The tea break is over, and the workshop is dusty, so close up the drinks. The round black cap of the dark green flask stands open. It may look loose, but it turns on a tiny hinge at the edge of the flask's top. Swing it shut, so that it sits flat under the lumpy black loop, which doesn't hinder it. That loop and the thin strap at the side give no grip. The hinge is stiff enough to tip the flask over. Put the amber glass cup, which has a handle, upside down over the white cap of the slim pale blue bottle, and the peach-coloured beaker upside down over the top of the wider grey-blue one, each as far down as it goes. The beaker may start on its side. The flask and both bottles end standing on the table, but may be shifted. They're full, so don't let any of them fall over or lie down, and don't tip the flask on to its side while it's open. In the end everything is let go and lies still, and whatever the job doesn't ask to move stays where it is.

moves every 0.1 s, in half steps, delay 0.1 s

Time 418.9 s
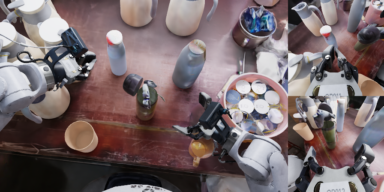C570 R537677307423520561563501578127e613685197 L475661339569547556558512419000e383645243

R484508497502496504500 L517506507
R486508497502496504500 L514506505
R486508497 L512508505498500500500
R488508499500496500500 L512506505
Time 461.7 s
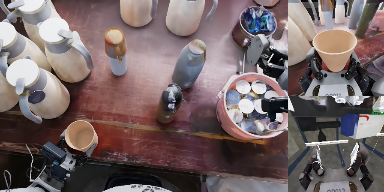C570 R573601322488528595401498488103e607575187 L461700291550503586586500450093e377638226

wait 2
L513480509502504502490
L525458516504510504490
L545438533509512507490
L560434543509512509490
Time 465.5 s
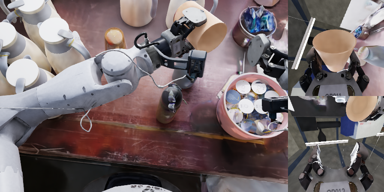C570 R573601322487528595401498487103e607575187 L548631348586497551517596478093e422645285

L507508510508506505490
L507508508508504505490e508502501
L506506506508504503490
L506506506506506504490
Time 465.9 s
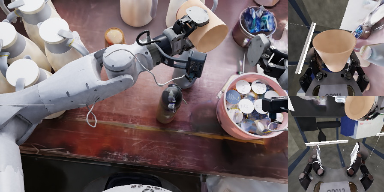C570 R573601322487528595401498487103e607575187 L550632350588497547512598484093e423644286

L505508508506504504490
L505508508506504504490
L506506506506506504490
L507506508506504504490
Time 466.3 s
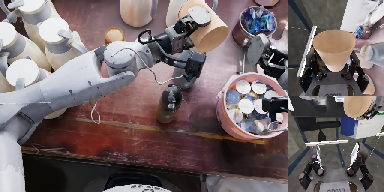C570 R573601322487528595401498487103e607575187 L551633351590497543509599489093e425644286

L507506510508504503490
L507506508508506503490
L505506508506504504490
L502504506546500520490
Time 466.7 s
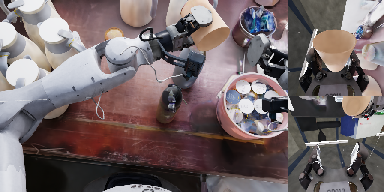C570 R573601322487528595401498487103e607575187 L552634352592496540507600494093e426642287

L502502502587498537490
L500504500600496544490
L498506502600496546490
L500504500600496546490
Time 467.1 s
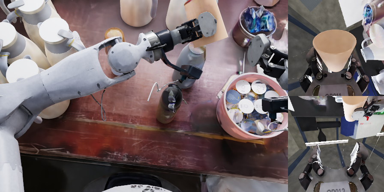C570 R573601322487528595401498487103e607575187 L553634352592496539482584551093e425635289

L498502500602496544490e498454506
L498502500602496544490e502448506
L498504502600496544490
L498502502558498528490
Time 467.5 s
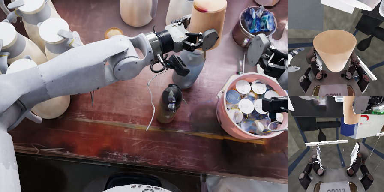C570 R573601322487528595401498487103e607575187 L553634352592495540462519590093e426625290

L496508500519500513490
L496506502
Le502492500
Le502490500
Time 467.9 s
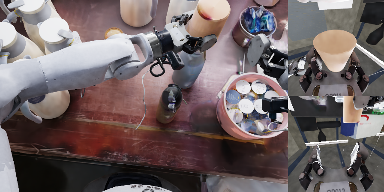C570 R573601322487528595401498487103e607575187 L553634352592497539461501592092e428615291

hold
hold
hold
L500512500
L500524500
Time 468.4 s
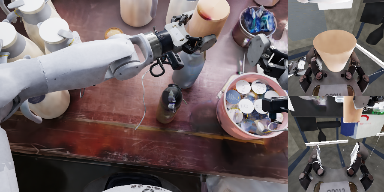C570 R573601322487528595401498487103e607575187 L553634352592496539461500592092e428614291

L502534500e516488503
L500534500e520480502
L500524500
L500524502
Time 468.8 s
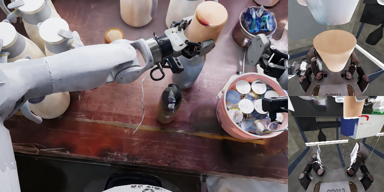C570 R573601322487528595401498487103e607575187 L553640352592496539461501592092e431613291

L500526502
L500534500498500500490e522484502
L500534500e528478502
L502534498
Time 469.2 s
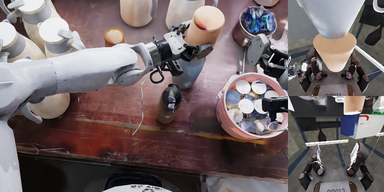C570 R573601322487528595401498487103e607575187 L554646352592496539461502592092e434613292

L498528500
L498526502
L498528502e528484502
L498528502e534478501
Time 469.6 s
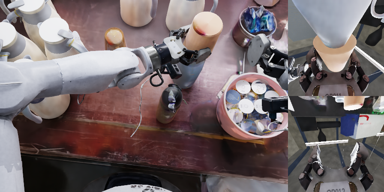C570 R573601322487528595401498487103e607575187 L554650352592496540461502592092e436613292

L500528500
L498522502
L498520502
L498520502e526488500
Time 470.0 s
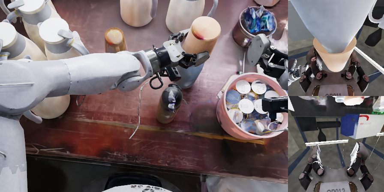C570 R573601322487528595401498487103e607575187 L554655352592496539461501592092e441611293

L498518502e530482500
L500516500
L496512502
L498510502
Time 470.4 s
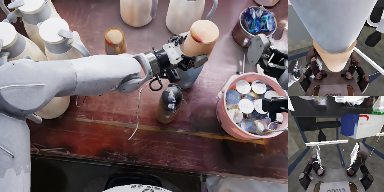C570 R573601322487528595401498487103e607575187 L554658352592497539461501592092e445610293

L498514502e518492499
L498512502e522490498
L498512500
L498510502
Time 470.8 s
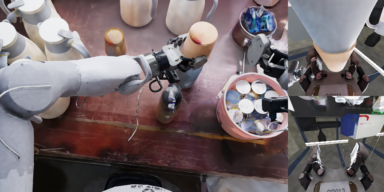C570 R573601322487528595401498487103e607575187 L554660352592496539461502592092e447610293

L498510502
L498512502
L500512500e516496499
L500514500e518496499
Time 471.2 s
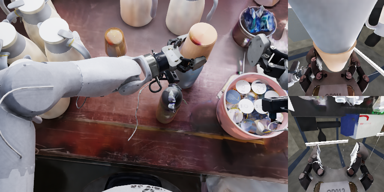C570 R573601322487528595401498487103e607575187 L554661352592495540460502592092e448610293

L498518500
L496518500
L496518500
L496518498
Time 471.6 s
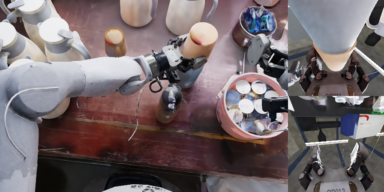C570 R573601322487528595401498487103e607575187 L554661352592494539461501592092e450610293

L496518498
L496518498
L496518498
L496518498
L496518498
L496518498
L498510500498500502534
L498502502500500500534
L463474487500500500530
L428444472500500500510
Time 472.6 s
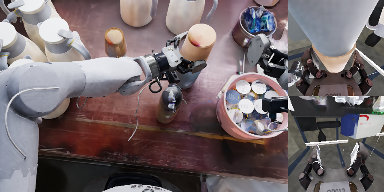C570 R573601322487528595401498487103e607575187 L552660350592495539461502592124e447607292

L417438470
L430448471
L461472483
L484490497e497482492
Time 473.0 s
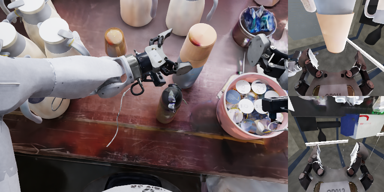C570 R573601322487528595401498487103e607575187 L540651346592495539461501592125e437598289

Le508492497
hold
hold
hold
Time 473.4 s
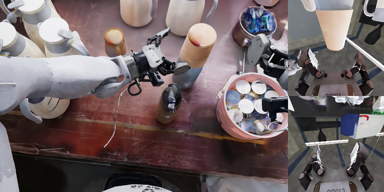C570 R573601322487528595401498487103e607575187 L539650345592495539461501592125e437596289

hold
hold
hold
hold
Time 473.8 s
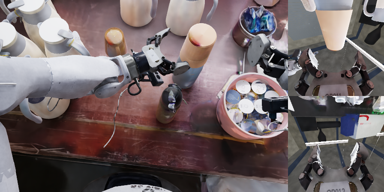C570 R573601322487528595401498487103e607575187 L538650346592495539461501592125e437596289

hold
hold
hold
hold
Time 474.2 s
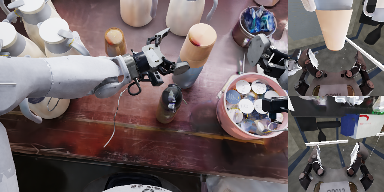C570 R573601322487528595401498487103e607575187 L538650346592495539461501592125e437596289

hold
hold
hold
hold
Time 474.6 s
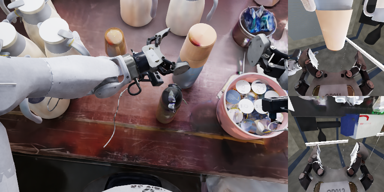C570 R573601322487528595401498487103e607575187 L538650346592495539461501592125e437596289

done
